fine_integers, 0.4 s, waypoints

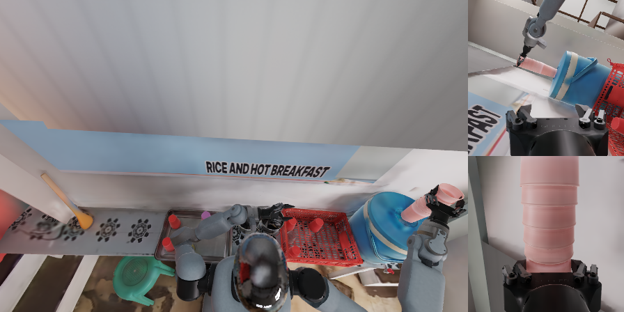R 337 -860 656, 75 -62 25, 64 76 -5, 76. L 315 -247 411, 7 -100 4, -37 -6 -93, 80. Camera -77 78 1312, 65 0 -76, 3 -100 3
33711,-86026,65606,4234,12790,-6255,7563,31530,-24744,41101,4633,-19823,20906,8044

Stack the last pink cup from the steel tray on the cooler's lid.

33461,-85988,64276,4344,12850,-6169,10162,31521,-24735,41097,4639,-19822,20910,8016
